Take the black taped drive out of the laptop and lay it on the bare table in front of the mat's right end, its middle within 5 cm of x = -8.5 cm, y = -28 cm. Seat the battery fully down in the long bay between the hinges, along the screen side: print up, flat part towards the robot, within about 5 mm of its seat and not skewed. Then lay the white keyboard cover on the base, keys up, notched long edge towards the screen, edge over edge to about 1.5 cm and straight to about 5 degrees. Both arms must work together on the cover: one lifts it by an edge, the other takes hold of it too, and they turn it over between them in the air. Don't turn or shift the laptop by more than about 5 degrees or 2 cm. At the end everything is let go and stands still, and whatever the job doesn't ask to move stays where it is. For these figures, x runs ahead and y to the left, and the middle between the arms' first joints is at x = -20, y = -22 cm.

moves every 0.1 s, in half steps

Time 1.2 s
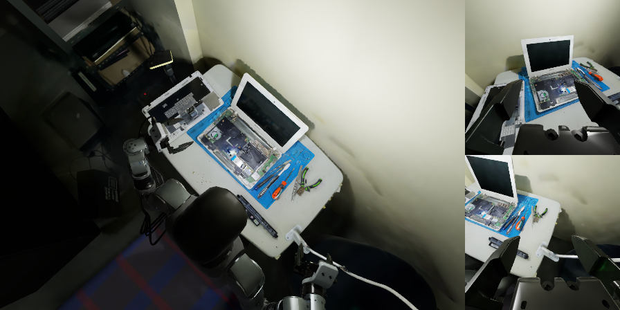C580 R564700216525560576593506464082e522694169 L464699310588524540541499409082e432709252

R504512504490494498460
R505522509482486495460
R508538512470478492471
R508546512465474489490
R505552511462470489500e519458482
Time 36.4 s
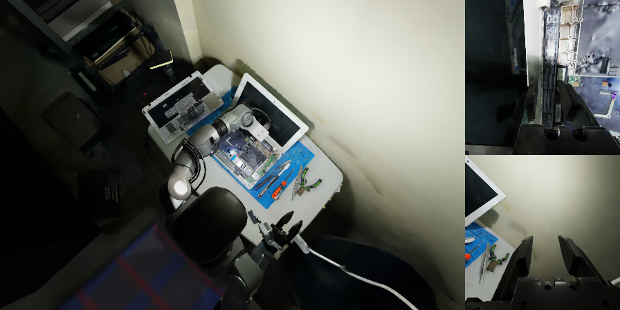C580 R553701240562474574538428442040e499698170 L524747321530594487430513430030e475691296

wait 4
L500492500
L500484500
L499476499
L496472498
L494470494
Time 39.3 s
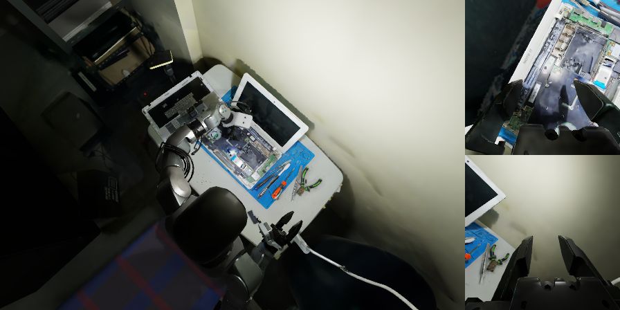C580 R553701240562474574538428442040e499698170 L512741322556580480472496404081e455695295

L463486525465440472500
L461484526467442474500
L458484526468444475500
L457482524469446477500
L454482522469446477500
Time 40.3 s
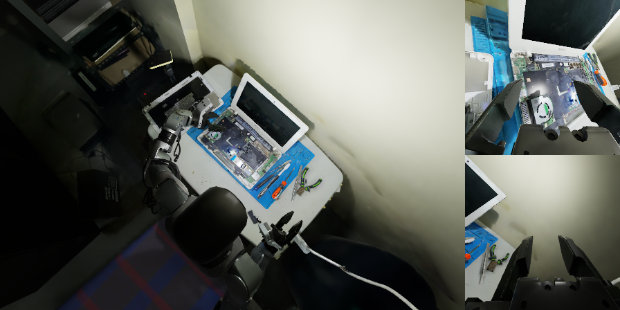C580 R553701240562474574538428442040e499698170 L489738330585553509541448425081e437701283

L439490508474452481500
L436490506474452481500
L432492504475452482500
L426494501475452482500
L421496498474454484500
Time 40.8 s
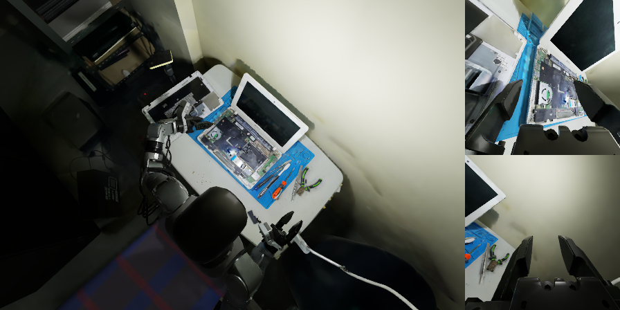C580 R553701240562474574538428442040e499698170 L474737331583545532555429456081e432704274

L418498492474452484500
L415500490474452484500
L411502482475450482500
L406500482476450484500
L402500475479448484500
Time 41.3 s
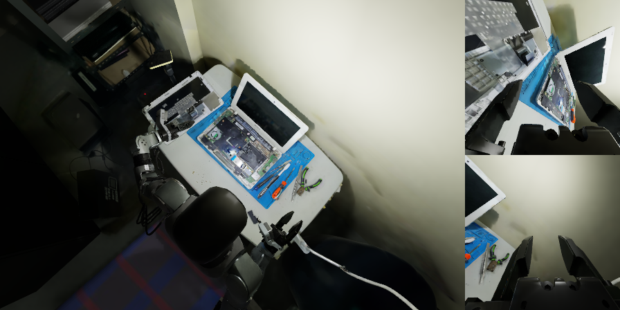C580 R553701240562474574538428442040e499698170 L455738328573543554555417492081e430707264

L397498471481446483500
L393502461481444483500
L388496461483444485500
L382500452482442487500
L381500445482442487500
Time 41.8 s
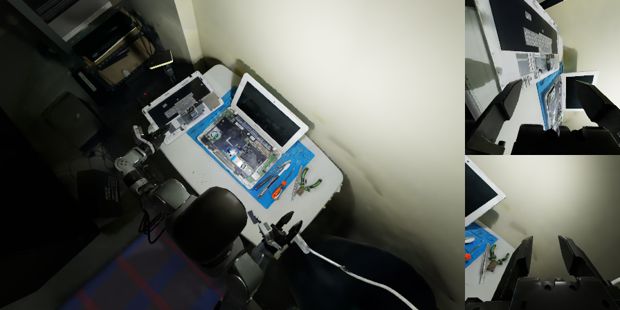C580 R553701240562474574538428442040e499698170 L432738320550544575540412525081e430708253

L394506447480448491500e489488447
L405510450479454495500e490486454
L427520464476462498500
L448528475476472498500
L465540486470480501500
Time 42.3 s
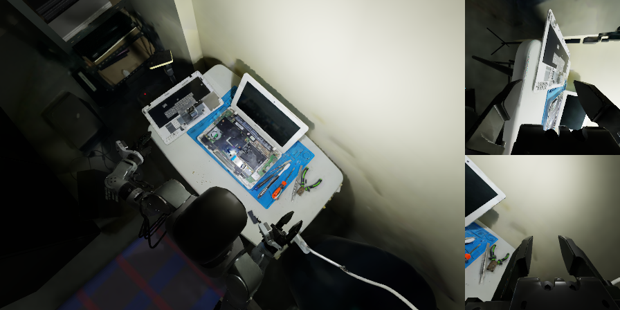C580 R553701240562474574538428442040e499698170 L418741312530553579526416547081e430708248

L479548492465488503500
L491548505464496506500
L500554506460500508500
L503546503466502508500
L500538497470502509500e506504533
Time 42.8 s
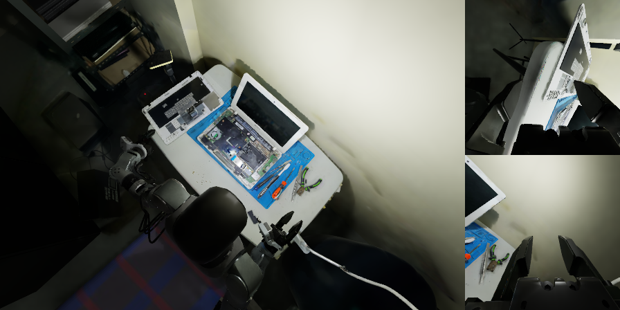C580 R553701240562474574538428442040e499698170 L418751315525572565526430567081e430708255

L496524493480502508500e504502521
L489516486487502507500
L485510481491500505500
L489506486493502504500
L490504487496502504500
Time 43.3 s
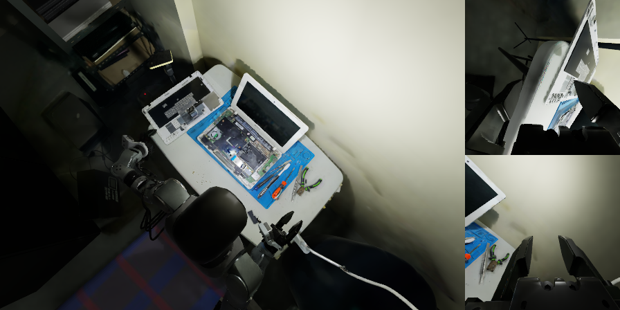C580 R553701240562474574538428442040e499698170 L418753315525575561527434570081e431709257

L490506487496502504500
L495504491
L497504494
L499502496
hold
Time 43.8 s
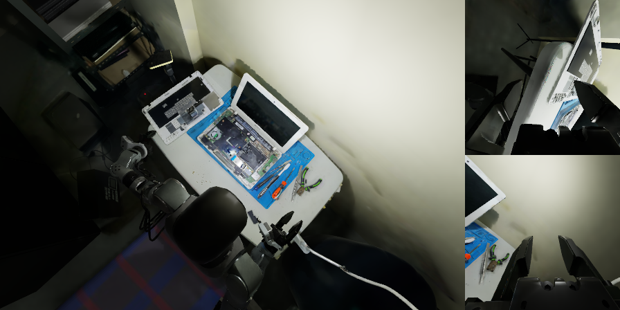C580 R553701240562474574538428442040e499698170 L417754314524577560528436571081e430708257

hold
hold
L508510512490508504500
L516520523483518508500
L517532520481516507500
L511536509486510505500
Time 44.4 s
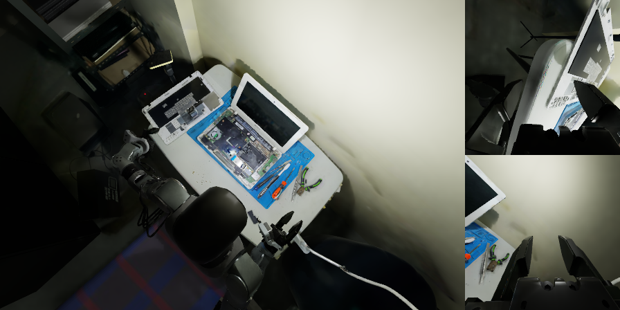C580 R553701240562474574538428442040e499698170 L419756317526582551537443573081e429707262

L507536502491504503500
L503532503
L501520501
L500516497
L500514492
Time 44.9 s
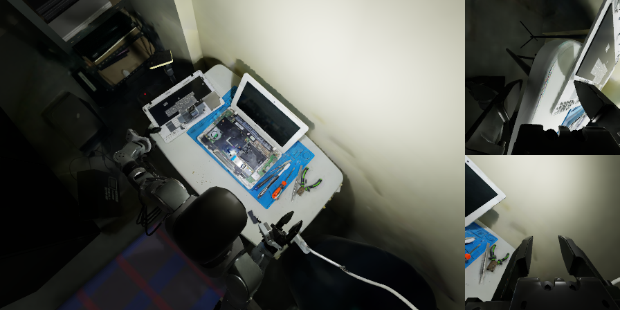C580 R553701240562474574538428442040e499698170 L419759319526581552538442572081e428706264

L502512490494500500500
L502512490494500500500
L500512489493500501500
L500512489493500501500
L500512489493500501500
L502512490493500501500
L502512490493500501500
L502512490494500500500
L502512490494500500500
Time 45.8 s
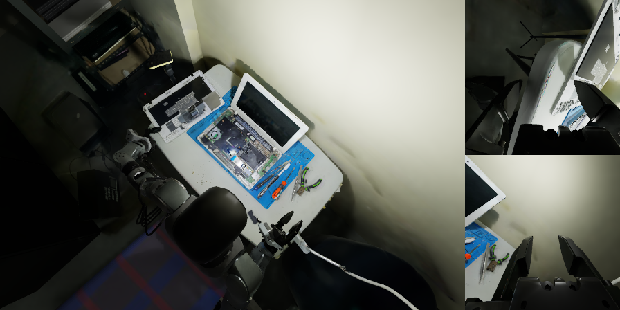C580 R553701240562474574538428442040e499698170 L419759319526581552538441572082e428706264

L502512490494500500500
L500512489493500501500
L500512489493500501500
L495518480497498500500
L488524473499494499500
L481522463500490497500
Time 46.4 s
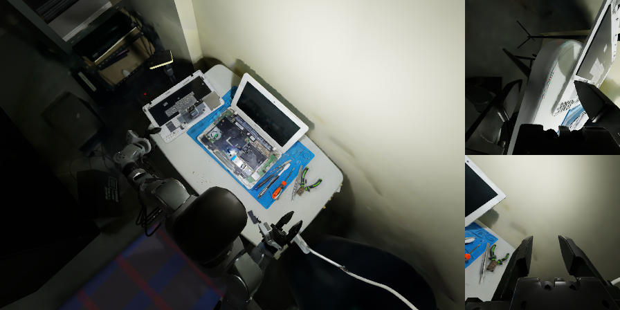C580 R553701240562474574538428442040e499698170 L419760318527578556535438570082e428706263

L474522456500488497500
L470520451501488499500
L467520448500488500500
L469520450500488500500
L470520451500486500500
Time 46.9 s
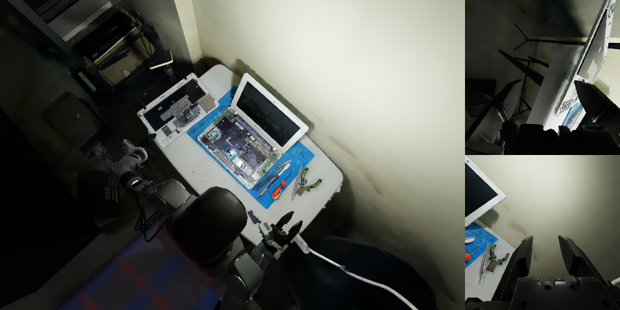C580 R553701240562474574538428442040e499698170 L415761312526572564527431567082e427706257

L470518451500486500500
L470518451501486499500
L467518451501486499500
L469518453501486499500
L471516453501486499500
